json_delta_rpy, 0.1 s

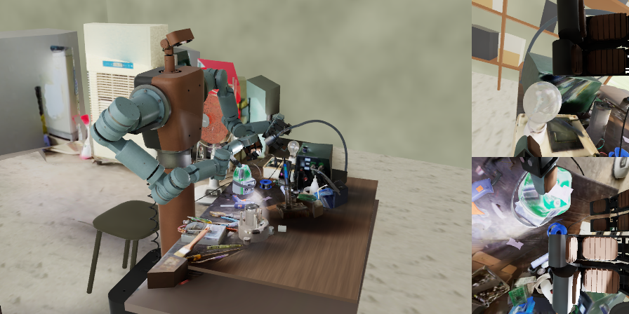R 251 171 129, 21 0 -98, -40 -91 -9, 66, tips -71 -67 112, -90 -145 119, -67 -158 116, -14 -82 62, 5 -92 53. L 366 419 144, 80 2 -60, 32 -86 40, 147, tips -81 47 121, -118 210 87, -92 222 82, -12 82 61, 8 92 53. Camera 862 -1613 842, -32 88 -34, 94 34 0

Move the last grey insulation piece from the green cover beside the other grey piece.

{"right": {"position": {"x": -0.8, "y": -1.2, "z": -0.4}, "rotation": {"roll": 0.9, "pitch": -0.1, "yaw": 0.1}, "grip": 0.42, "thumb": {"thumb_x": 0.2, "thumb_y": -1.0, "thumb_z": -0.8}, "index": {"index_x": 1.7, "index_y": 3.4, "index_z": -0.1}, "middle": {"middle_x": 0.8, "middle_y": 1.8, "middle_z": 0.1}}}
